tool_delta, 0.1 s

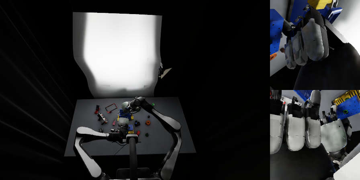R 10 977 543, 41 91 5, 91 -40 -10, 90, tips 25 135 74, 29 17 84, 25 75 10, 40 75 -2, 55 74 -17. L -62 1113 421, 49 87 5, -10 1 99, 50, tips 33 -112 72, 34 -35 75, 16 -73 11, 30 -72 -4, 44 -72 -18. Camera 1192, 2 79 62, 100 -3 0

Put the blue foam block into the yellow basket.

R500500500500500500504i500501500 L511499519501501500452
